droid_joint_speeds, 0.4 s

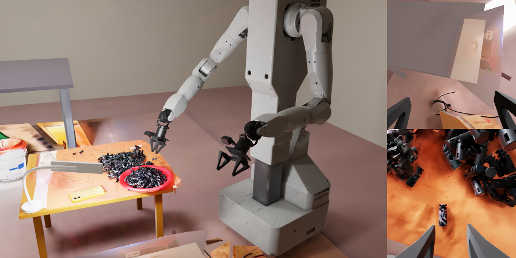R joints -7 -45 38 69 -54 -31 -5, 515 -422 50, 42 4 -90, 11 -99 0, 33. L joints -7 8 1 -96 1 39 -1, 589 293 237, 77 9 -63, 1 -99 -13, 89. Torso joints -310. Base. Camera 1453 1257 885, -55 -76 -34, -81 59 0

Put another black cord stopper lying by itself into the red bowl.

[-0.10, 0.14, 0.11, -0.23, 0.12, 0.09, 0.09, 0.54, 0.00, 0.00, 0.00, 0.00, 0.00, 0.00, 0.00, 0.01, 0.000, 0.000, 0.000, 0.000]
